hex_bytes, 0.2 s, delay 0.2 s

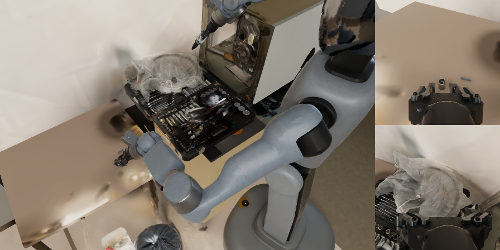R 43 717 1174, -48 84 26, 50 1 87, 103. L -331 1022 685, -62 75 24, 37 1 93, 34. Camera 941, 0 75 66, 100 1 0

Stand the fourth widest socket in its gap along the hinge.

8008008008008008000008107F38107FF7F9809FFF
